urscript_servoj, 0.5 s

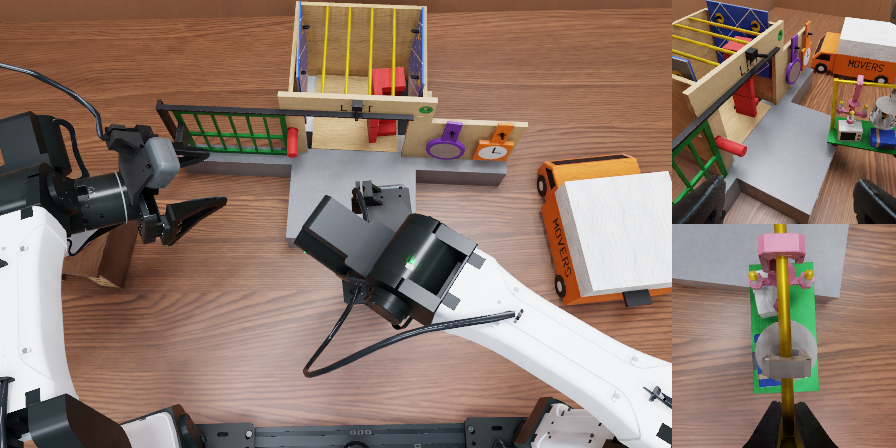R joints 55 88 83 -76 16 50, 216 -30 201, 33 -3 -94, 5 -100 5, 7. L joints 17 84 70 -62 69 75, 310 182 266, 35 -87 -34, -93 -38 1, 60. Camera 32 31 893, 33 0 -94, -2 -100 0
servoj([0.9589, 1.5405, 1.4543, -1.3186, 0.2841, 0.8771]) # right
rq_move(236) # right
servoj([0.2933, 1.4678, 1.2297, -1.0864, 1.2064, 1.3041]) # left
rq_move(92) # left

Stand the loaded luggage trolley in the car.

servoj([0.9870, 1.7648, 1.7209, -1.3191, 0.3707, 1.0119]) # right
rq_move(255) # right
